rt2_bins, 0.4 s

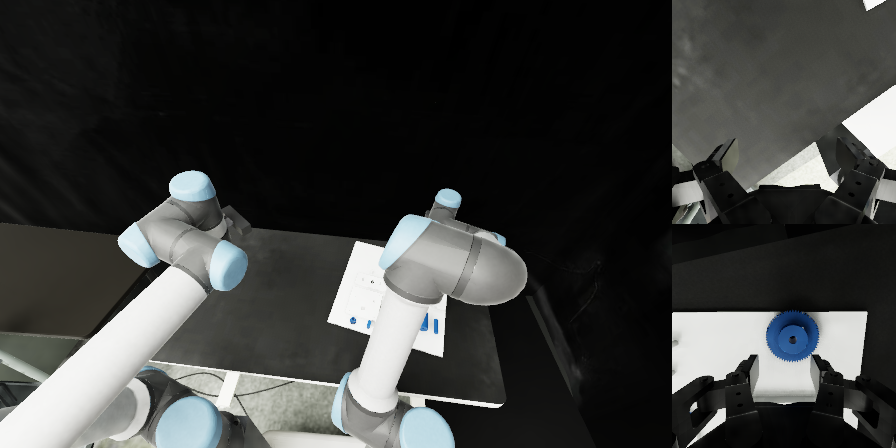R 608 -390 74, 0 0 -100, -27 -96 0, 46. L 335 247 307, 3 0 -100, -68 -74 -2, 85. Camera -127 -43 964, 70 1 -71, 3 -100 3

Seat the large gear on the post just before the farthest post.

0 133 124 116 128 128 128 118 128 128 128 128 128 128 0
